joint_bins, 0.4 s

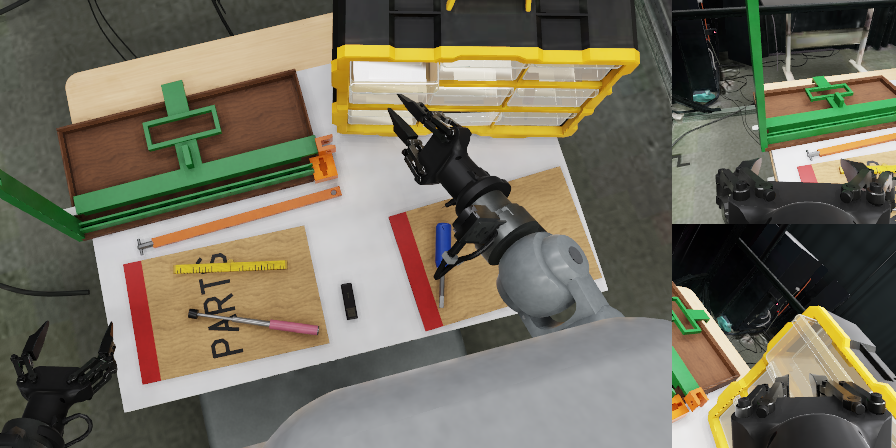R joints 86 -70 -151 118 -31 -4 -14, 452 -173 254, 90 30 -33, 44 -60 67, 25. L joints 115 -64 -51 -115 -21 11 20, 286 322 169, 78 -24 -58, -27 -96 3, 89. Camera 120 1 1197, 20 -5 -98, -25 -97 0

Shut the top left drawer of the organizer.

144 126 130 119 129 127 119 73 128 128 128 128 128 128 128 255
